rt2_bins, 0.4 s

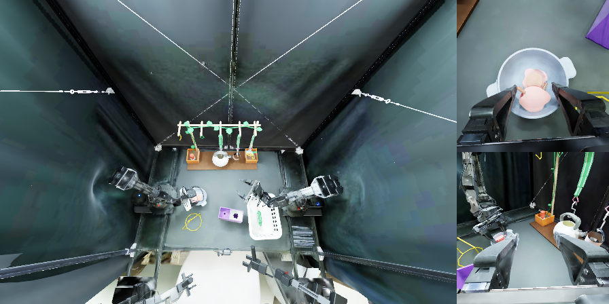R 54 -56 253, 49 87 -8, 87 -50 -1, 60. L 11 227 53, 27 -59 -76, -90 -43 1, 59. Camera -217 19 1254, 44 -1 -90, 2 -100 2

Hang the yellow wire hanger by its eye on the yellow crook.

0 128 128 128 128 129 128 0 121 138 164 127 128 128 0
